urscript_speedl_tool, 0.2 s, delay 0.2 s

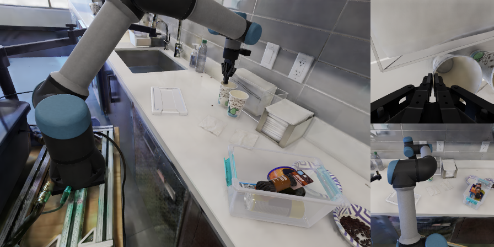R 255 359 943, 3 99 -12, 23 -12 -97, 4. Camera 478, 7 57 82, 99 -12 0

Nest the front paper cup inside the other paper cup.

speedl(in_tool([0.000, 0.027, -0.155, 0.00, 0.00, 0.00]), a=5)
rq_move(255)
